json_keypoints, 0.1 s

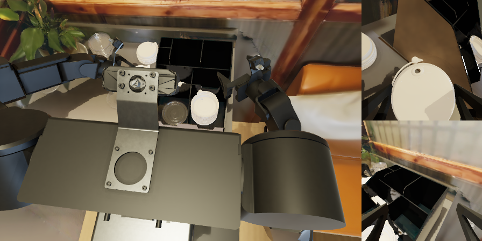R 478 -156 205, 80 57 -18, 58 -81 6, 99. L 508 171 100, 27 -78 -56, -76 -53 38, 87. Base. Camera 56 -84 773, 39 11 -92, 12 -99 -7
{"right": {"points": [381.9, -223.7, 226.5, 443.5, -107.3, 202.0, 513.2, -203.9, 208.6]}, "left": {"points": [475.8, 264.8, 167.4, 467.1, 142.5, 120.1, 548.1, 199.3, 79.4]}, "base": [0.0, 0.0, 0.000]}

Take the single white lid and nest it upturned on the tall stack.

{"right": {"points": [378.5, -200.8, 222.1, 433.5, -80.3, 201.8, 508.8, -172.5, 209.0]}, "left": {"points": [467.6, 269.9, 171.4, 460.9, 145.3, 133.1, 535.7, 198.2, 86.1]}}
